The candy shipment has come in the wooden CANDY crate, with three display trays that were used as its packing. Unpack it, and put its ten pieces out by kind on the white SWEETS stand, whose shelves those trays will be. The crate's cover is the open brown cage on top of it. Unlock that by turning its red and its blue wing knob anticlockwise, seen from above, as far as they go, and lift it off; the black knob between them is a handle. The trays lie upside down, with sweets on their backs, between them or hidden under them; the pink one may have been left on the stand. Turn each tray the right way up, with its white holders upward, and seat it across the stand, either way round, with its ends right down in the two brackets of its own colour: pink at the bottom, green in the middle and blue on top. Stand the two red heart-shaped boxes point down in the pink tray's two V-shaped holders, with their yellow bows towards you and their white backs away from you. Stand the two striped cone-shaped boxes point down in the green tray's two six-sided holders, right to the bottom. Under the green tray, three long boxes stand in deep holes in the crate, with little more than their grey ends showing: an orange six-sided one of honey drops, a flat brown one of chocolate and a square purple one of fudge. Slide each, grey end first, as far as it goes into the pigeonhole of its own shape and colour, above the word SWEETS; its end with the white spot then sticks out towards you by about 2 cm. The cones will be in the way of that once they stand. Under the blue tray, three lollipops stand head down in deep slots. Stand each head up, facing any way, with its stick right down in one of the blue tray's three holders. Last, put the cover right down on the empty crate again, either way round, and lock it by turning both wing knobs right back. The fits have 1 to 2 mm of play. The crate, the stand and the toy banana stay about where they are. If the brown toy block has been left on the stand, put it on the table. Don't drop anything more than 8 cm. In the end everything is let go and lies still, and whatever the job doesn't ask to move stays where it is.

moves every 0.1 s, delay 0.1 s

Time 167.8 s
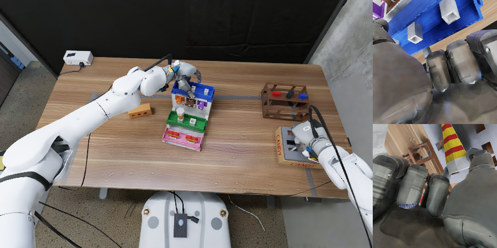C563 R609679326550586513504513401032e615623198 L508666377517598495527500596067e414605281

R441483520500496518490 L482470496500501499500
R441480520500496517490 L466468492500501497500
R440476520500496518490 L443479486499501496500
R441474519500497518490 L429490480499501496500
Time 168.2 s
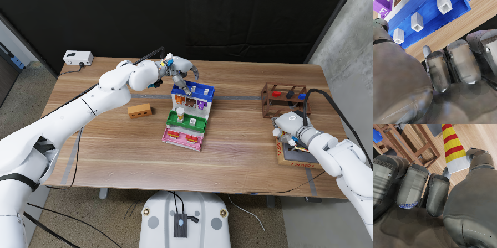C563 R585674333524596513507512401032e613626207 L500654372522597494531499595067e405602277

R442473519500497518490 L421498478498500496500
R440474518500496519490 L421499477497500496500
R439478518500496519490 L423498477498500496500
R440482518499496520490 L425497478498500496500
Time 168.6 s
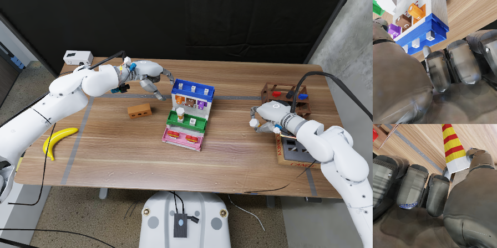C563 R560666339497599512508513401032e608632217 L473652363528595490535499594067e389600265

R438488517499496521490 L434498482498499497500
R439492517499496522490 L444498486498499498500
R437498516498496523490 L468499492
R439501516498496523490 L485500499e498504494
